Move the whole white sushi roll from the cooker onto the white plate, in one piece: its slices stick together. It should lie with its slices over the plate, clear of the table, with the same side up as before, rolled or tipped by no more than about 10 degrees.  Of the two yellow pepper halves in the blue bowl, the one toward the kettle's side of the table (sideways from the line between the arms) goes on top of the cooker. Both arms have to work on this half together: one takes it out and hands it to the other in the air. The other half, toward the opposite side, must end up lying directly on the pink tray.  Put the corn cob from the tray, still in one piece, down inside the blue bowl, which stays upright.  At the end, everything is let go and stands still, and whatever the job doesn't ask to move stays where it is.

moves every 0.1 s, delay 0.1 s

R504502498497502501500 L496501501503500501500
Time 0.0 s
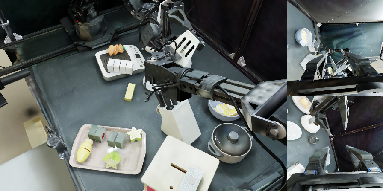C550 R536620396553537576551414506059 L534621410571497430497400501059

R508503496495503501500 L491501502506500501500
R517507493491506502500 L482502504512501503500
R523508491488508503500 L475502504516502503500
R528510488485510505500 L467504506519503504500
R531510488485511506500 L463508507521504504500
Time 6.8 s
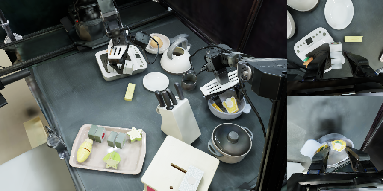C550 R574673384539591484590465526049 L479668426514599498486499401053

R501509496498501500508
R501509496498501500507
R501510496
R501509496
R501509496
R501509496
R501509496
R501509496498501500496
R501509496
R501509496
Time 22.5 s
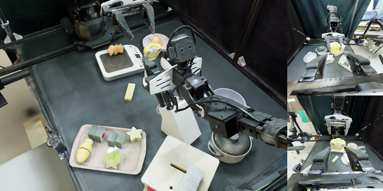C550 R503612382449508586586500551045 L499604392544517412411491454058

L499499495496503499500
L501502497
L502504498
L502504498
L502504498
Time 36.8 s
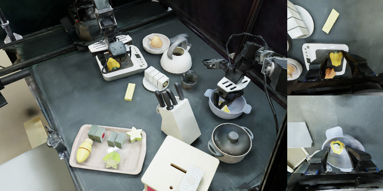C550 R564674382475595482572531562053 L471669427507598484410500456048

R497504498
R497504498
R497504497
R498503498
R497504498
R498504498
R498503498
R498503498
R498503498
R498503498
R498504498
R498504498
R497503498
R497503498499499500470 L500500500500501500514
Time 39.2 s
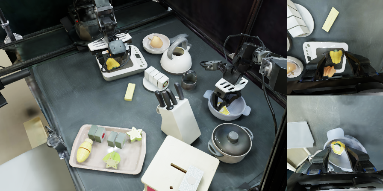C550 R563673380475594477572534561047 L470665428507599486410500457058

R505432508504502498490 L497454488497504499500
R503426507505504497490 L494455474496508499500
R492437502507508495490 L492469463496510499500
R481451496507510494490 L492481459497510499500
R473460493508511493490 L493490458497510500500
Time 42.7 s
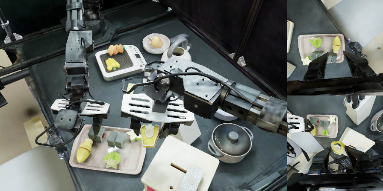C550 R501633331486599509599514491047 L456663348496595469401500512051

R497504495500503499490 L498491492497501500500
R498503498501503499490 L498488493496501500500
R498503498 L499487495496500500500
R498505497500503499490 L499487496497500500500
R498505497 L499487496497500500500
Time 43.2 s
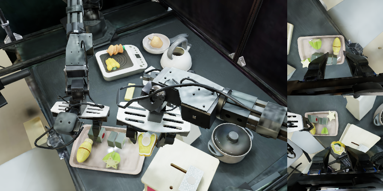C550 R500635327487599508598514487047 L456664347496595468401500514051

R498505497500503499490 L498487497
R498504497500503499490 L499487496497500500500
R499502500 L499488497
R500502502 L500489497
R501501504 L500492498
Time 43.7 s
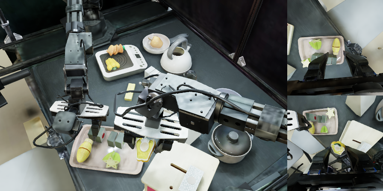C550 R499636324488599507598513483047 L455662347495594467401500514051

R500501505 L501496499
R500500504 L500498499
R500501504
R500499504
R500499503
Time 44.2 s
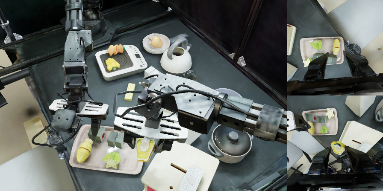C550 R499637325489599508598512483047 L455661346496594466401500514051

R500499502
R500498503
R500498502
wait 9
L499504499500503500500
L499509497500506500500
L498517495500511500500
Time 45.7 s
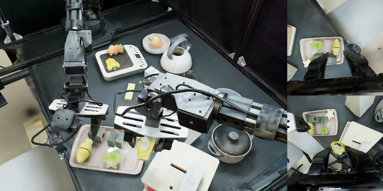C550 R499636325489599508598512483047 L455661346495594466401500516051

L498524493501514500500
L499531493502510501500
L501530494502505501500
L502528497503502501500
L503523498
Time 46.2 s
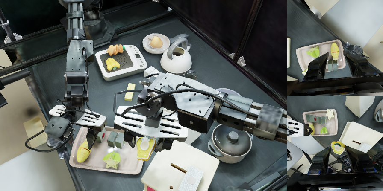C550 R499636325489599508598512483047 L452667342489593466405501531051

L503521498
L503520498
L503519499
L503519500
L503519500
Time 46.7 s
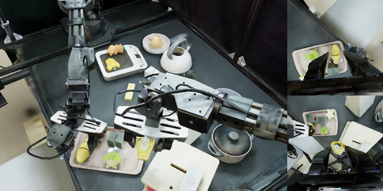C550 R499636325489599508598512483047 L453671341489593466405500531051

L502516500
L501514501
L502511502
L503511502
L503511503
L503511503
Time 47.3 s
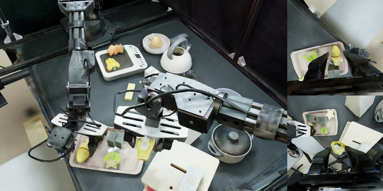C550 R499636325489599508598512483047 L453673340489594466405500531051

L502508502
L501506502
L502503501
hold
hold
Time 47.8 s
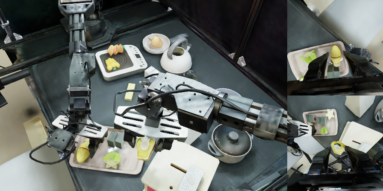C550 R499636325489599508598512483047 L452675340489594467405500531051

hold
L502499500
hold
hold
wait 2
L499500500500501500466
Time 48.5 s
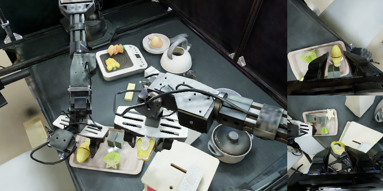C550 R499636325489599508598512483047 L453675340489594467405500531051

L500500501500501500466
L500500501500500500479
L500500500500500500485
L500501500500499500485
L500500500500500500485
L500490500
L499482501
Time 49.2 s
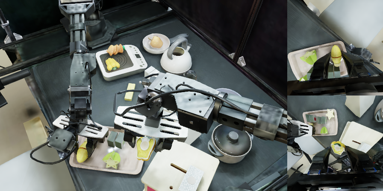C550 R499636325489599508598512483047 L453675341489594468405500531033

L500467499
L501454497
L501447495497499499490
L504447504497498499490
L505450514499497499490
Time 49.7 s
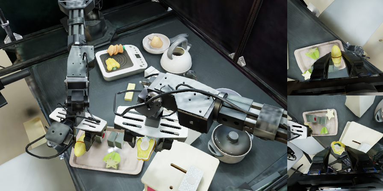C550 R499636325489599508598512483047 L453666342488595470405498531033

L506450519499496500490
L505465514
L509475521500496500490
L511480529502495500490
L513478537503493500490
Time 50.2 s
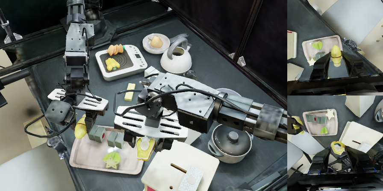C550 R499636325489599508598512483047 L455653349490595471404498527033

L511480528501494500490
L512483528501494500490
L515484531501493499490
L520483535501491499490
L516486526500493500490
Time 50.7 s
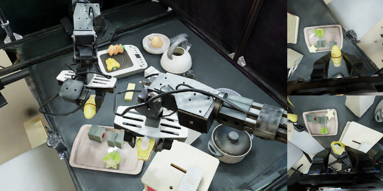C550 R499636325489599508598512483047 L461647363492596474402497517033

L518488525500492500490
L521488528500491499490
L525487532500489499490
L520489524500492499490
L522492522500491500490
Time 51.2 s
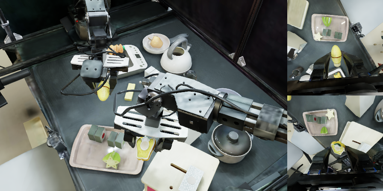C550 R499636325489599508598512483047 L470643374496596474400497504033

L524493524500490500490
L530492528500487499490
L524493522500490499490
R495502502 L525495520499490499490
R489504504 L528496520499489499490
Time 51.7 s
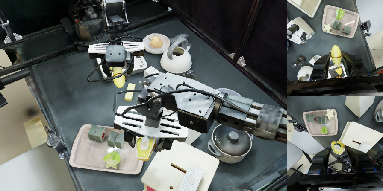C550 R499636325489599508598512483047 L481640384500596474401497489033

R486505506 L535496523499487499490
R489504504500499500490 L527497519500490500490
R482506506 L527498516500490499490
R475509509 L530499516500489499490
R469512511 L535500518500487499490
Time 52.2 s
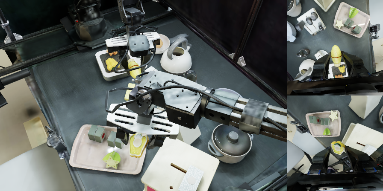C550 R493638328488599508598513483046 L493639391505596473404498473033

R477508507 L529499515499489499490
R475510508500498500490 L531501512499490499490
R471513510 L533501509499490499490
R465516512 L539503510500488499490
R473511508 L532502507500490499490
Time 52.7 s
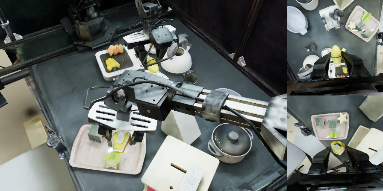C550 R482643334489599508598512484046 L507639398510596474409498458033

R474513507501498501490 L533505505500491499490
R471515509 L535505502499491499490
R466518511 L542507503499489499490
R475513507 L534505502499491498490
R479514506 L533506500499492498490
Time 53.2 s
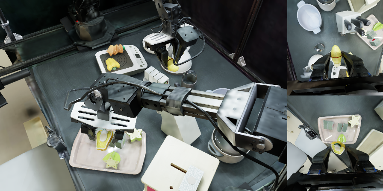C550 R471650339488599508598513485046 L522641400515596475417499444033

R478517506 L535508496499492498490
R475520506 L541509495498491498490
R481515503 L534507498499493498490
R487511500 L533508495498494497490
R490509499 L534510490498494497490
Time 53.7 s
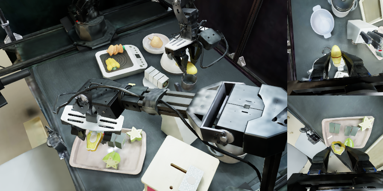C550 R463658343488599508598513485046 L536645400520595475424499435033

R490509500500499500490 L539511488498493497490
R492506499 L531508491498495497490
R495502498 L530509490498495497490
R496498497 L532510484497496496490
R497498497 L536513481497495495490
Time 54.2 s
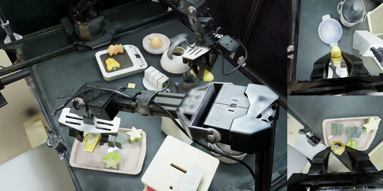C550 R461662344489599508598512485046 L550650395525593474429499429033

R497498496 L527510485497497496490
R497497497 L524507486497497496490
R498498497 L523506485497497496490
R498498498 L521507484497498496490
R500498500 L518506486497498496490
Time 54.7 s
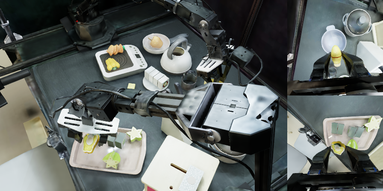C550 R460662343489599508598512485046 L561655389530591472433500426033

L515502489497498497490
L511500492498499497490
L509499493
L509498493
L508499493499499498490
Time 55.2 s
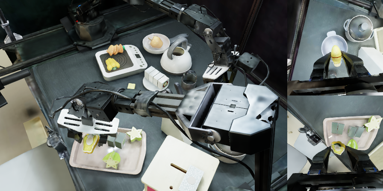C550 R460662343489599508598512486046 L565658385533590470434499425033

L507499494498499498490
L507499493498499498490
R499498499 L507498493498499497490
L505497495
R499498500 L504495497
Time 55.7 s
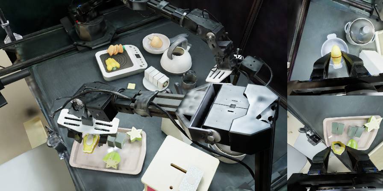C550 R460662343489599508598512486046 L568660383534589470435499424033

L503495497
L501495497
L501495497
L502495498
L501495497
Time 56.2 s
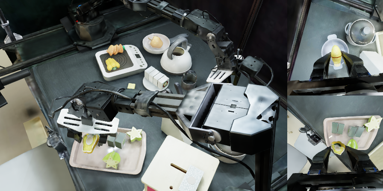C550 R460661343489599508598512486046 L568660383535589470435500424033

L500497498
L499498499
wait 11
R497504501499500503490 L504505497
R494506503498499505490 L508511494
R491512506497499509490 L507525495
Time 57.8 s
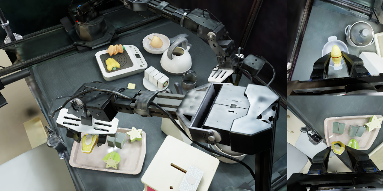C550 R459661343486599508598515486046 L570659382536588469436500424033

R492517507496499509490 L505533498
R496517506497500506490 L503527500
R499522503497500503490 L501525501
R501526501497500502490 L500526503
R502523501 L499522503
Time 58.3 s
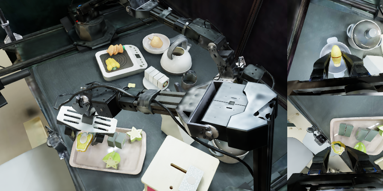C550 R454664345474596505596527487046 L572667380537587468435500424033

R504522500 L500520504
R505522500 L499519504
R505523500 L499519504
R505519500 L499517504
R505518500 L500513503
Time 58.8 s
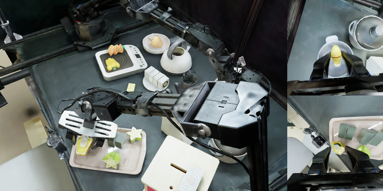C550 R454669345472596504595528487046 L572671380537587468435500424033

R506518500 L500511504
R506519499 L500509504
R506519499 L500506503
R506516500 L500506503
R507514499 L500505502
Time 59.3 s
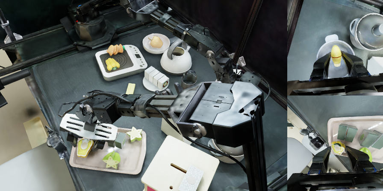C550 R453673345472596504595528487046 L571673380537588469435500424033

R506511500 L500504503
R506511500 L500503502
R506511500 L499502501
R506511499
R504507499
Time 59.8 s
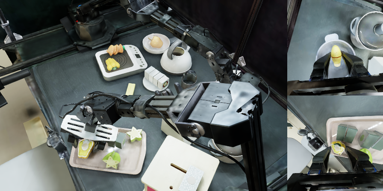C550 R454674345473596504595527487046 L571674380536588469435500424033

R503505500
R501502500
L501498501
hold
hold
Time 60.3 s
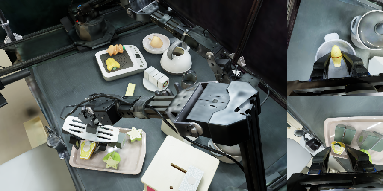C550 R455676345474596503596526486046 L571675380536588469435500424033

L501499501
L501499501
hold
L501498501
L501498500
hold
R500500500500500500514 L500499500500500500514
R500500500500500500510 L501499500500500500511
R501501500500500500507 L502499501500500500507
L501498500
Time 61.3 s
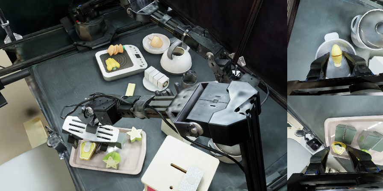C550 R455676345473596503595527486055 L571675381535588470435500424043

L502498499
L500498498
R503492500 L500490498
R504484499 L501482499
R505468500 L499467499
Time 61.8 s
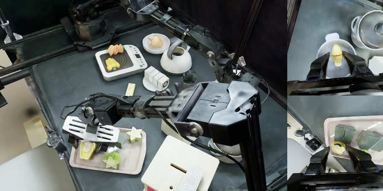C550 R456675345474597502596526486055 L571674381536588470435500424043

R503453500 L497456501
R506441500502501503500 L494442504
R507434499503501505500 L492431506
R515439494503501505500 L482439512
R522447489502501504500 L475448518
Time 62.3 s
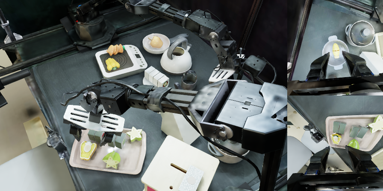C550 R461658343475597502596525487055 L569656383535589470436500424043

R519467490 L478468516
R513484492 L484486510
R508493495500500500500 L489498506
R506494497 L490500505
R505494497499500500500 L490499505
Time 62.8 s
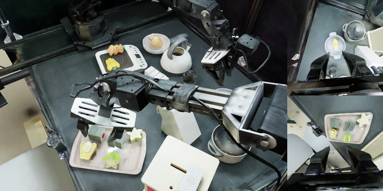C550 R468649339474597503596526487055 L563646388536588469436500423043

R503494498 L492498503
R500495499 L494498501
R498494500 L496499500
R497494500 L496498500
R497494500 L496497499
